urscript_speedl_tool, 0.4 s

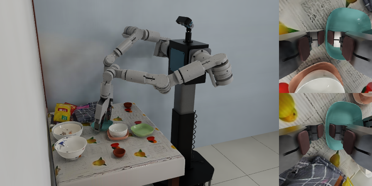R -248 857 1741, -1 91 -42, -31 -41 -86, 27. L -288 860 1610, -22 94 25, 27 -18 95, 22. Camera 881, 0 34 94, 100 0 0

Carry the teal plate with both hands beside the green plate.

speedl(in_tool([-0.002, 0.000, 0.018, 0.00, 0.00, 0.00]), a=5) # right
rq_move(203) # right
speedl(in_tool([-0.004, 0.009, 0.018, 0.00, 0.00, 0.01]), a=5) # left
rq_move(202) # left
